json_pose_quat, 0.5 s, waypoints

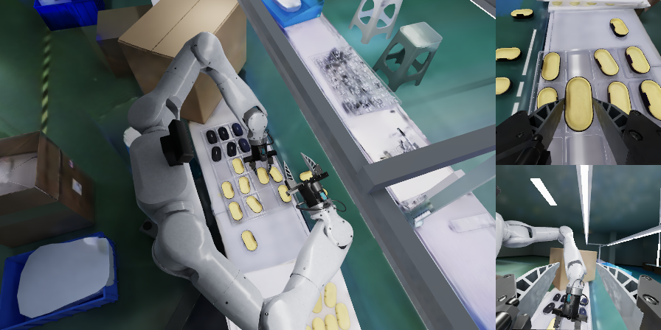R 377 -29 361, -14 95 28, 99 12 7, 60. L 338 108 53, -1 -54 -84, -100 3 -1, 45. Camera 96 -401 1087, 16 48 -86, 95 -32 0
{"right": {"position": [0.377, -0.029, 0.361], "rotation": [0.585, -0.378, -0.469, -0.543], "gripper": 0.060}, "left": {"position": [0.338, 0.108, 0.053], "rotation": [0.199, 0.667, -0.690, 0.199], "gripper": 0.045}}

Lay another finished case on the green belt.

{"right": {"rotation": [0.585, -0.378, -0.468, -0.544]}, "left": {"position": [0.437, 0.107, 0.065], "rotation": [0.155, 0.794, -0.508, 0.294], "gripper": 0.035}}
